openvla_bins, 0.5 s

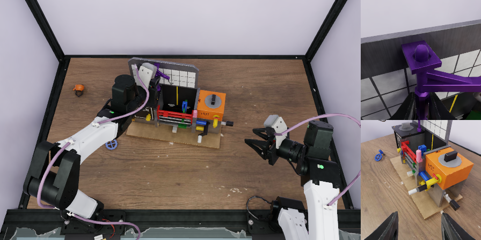R 219 51 836, -72 -31 63, 63 -66 40, 39. L -84 -143 946, 49 -59 64, 86 43 -26, 12. Camera 979, 1 -51 -86

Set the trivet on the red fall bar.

58 134 156 136 118 115 103 99 169 115 113 119 135 71
